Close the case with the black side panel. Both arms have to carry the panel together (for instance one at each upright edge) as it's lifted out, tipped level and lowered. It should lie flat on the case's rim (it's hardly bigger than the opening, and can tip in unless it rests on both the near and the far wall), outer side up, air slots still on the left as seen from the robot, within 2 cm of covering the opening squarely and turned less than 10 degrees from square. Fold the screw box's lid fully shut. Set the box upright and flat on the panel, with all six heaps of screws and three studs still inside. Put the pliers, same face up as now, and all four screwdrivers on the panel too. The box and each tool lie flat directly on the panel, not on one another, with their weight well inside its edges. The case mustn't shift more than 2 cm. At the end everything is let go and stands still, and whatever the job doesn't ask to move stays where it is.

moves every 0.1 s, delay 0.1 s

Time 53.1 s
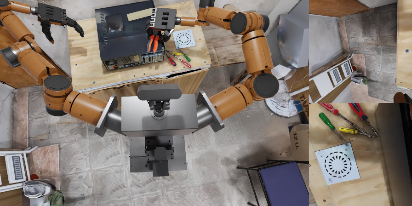C575 R503768443498600501570502428061e603686398 L350753428474581448552557563151e333721387

hold
R502500500500500500516
R504500499500500500516
R503495499
R501491500
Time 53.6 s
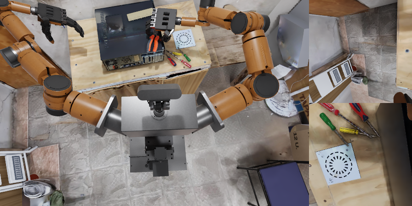C575 R504768442498600501570502428077e603686398 L350753428474581448552557563151e333721387

R500495501
hold
hold
hold
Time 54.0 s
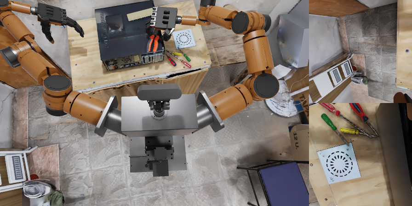C575 R504766443498600501570502428077e604684398 L350753428474581448552557563151e333721387

R506490496501498500500
R511480492502495500500
R521484487506491499500
R529492481509487498500
R529496481508486497495
